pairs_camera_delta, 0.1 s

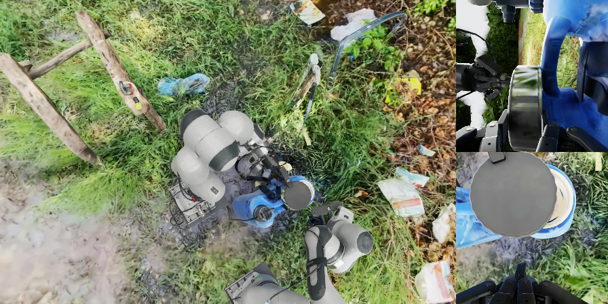R 365 290 1319, -23 -2 97, 94 -25 22, 0. L 275 152 1375, 58 81 -7, -13 18 97, 42. Camera 1780, 0 -28 -96

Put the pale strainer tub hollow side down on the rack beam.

R: position x=+0 y=+0 z=+0 grip=-1 | L: position x=-1 y=-2 z=-1 rotation rx=+0.3 ry=+0.3 rz=-0.1 grip=-40
